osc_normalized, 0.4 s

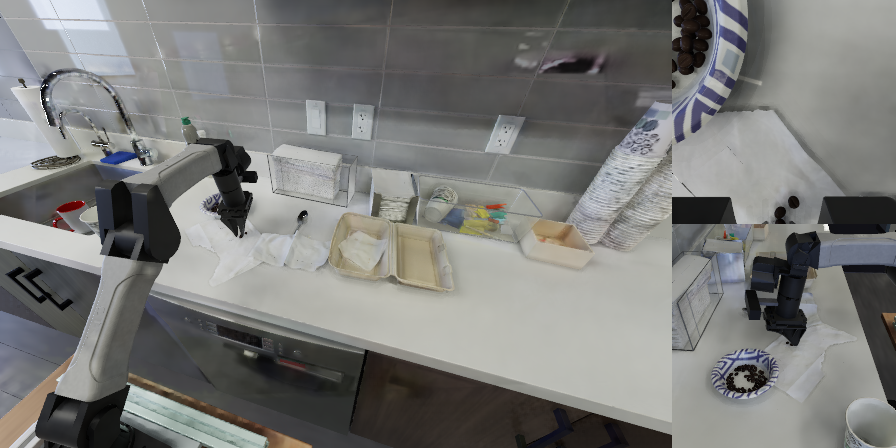R 467 60 20, 17 5 -98, 30 -96 0, 15. Camera 22 -369 482, 76 22 -61, 30 -95 3

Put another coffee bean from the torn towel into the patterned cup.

[-0.005, -0.001, -0.011, 0.000, 0.000, 0.000, 0.55]
